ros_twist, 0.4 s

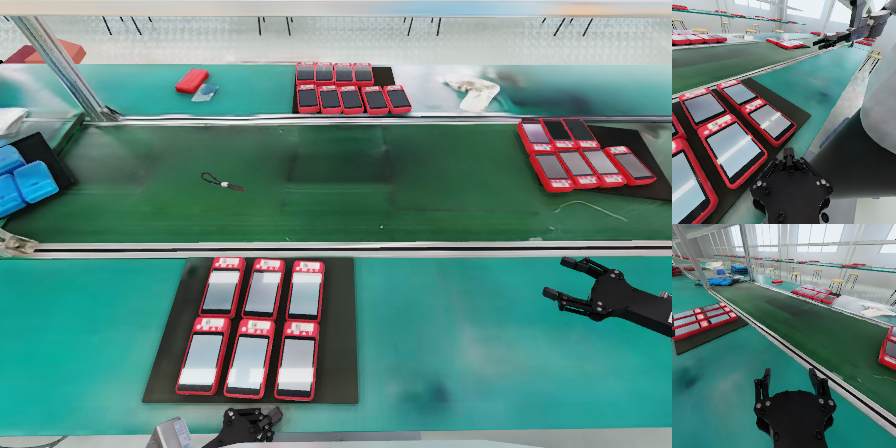R 298 -360 105, 64 66 -39, 71 -70 0, 70. L 109 110 20, 54 -74 -41, -76 -64 15, 0. Camera 103 21 560, 56 -1 -83, -1 -100 1

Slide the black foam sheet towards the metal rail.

right_twist: {linear: {x: 0.000, y: 0.000, z: 0.000}, angular: {x: 0.00, y: 0.00, z: 0.00}}
right_gripper: {position: 0.070}
left_twist: {linear: {x: -0.003, y: 0.051, z: 0.010}, angular: {x: 0.12, y: -0.06, z: -0.16}}
left_gripper: {position: 0.000}
